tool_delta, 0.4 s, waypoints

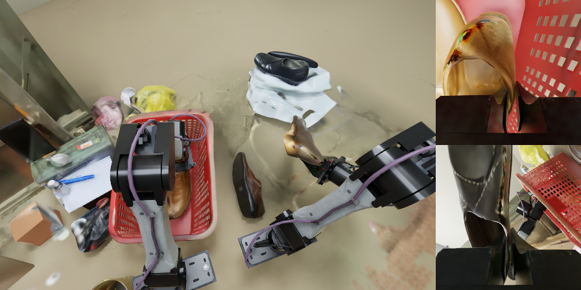R 253 610 302, -62 27 74, -36 73 -58, 5. L -119 803 350, 1 93 37, 97 -9 21, 9. Camera 895, 0 88 48, 100 0 0

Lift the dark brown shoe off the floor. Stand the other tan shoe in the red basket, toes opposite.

R498500500500499502495 L500500500500500500491
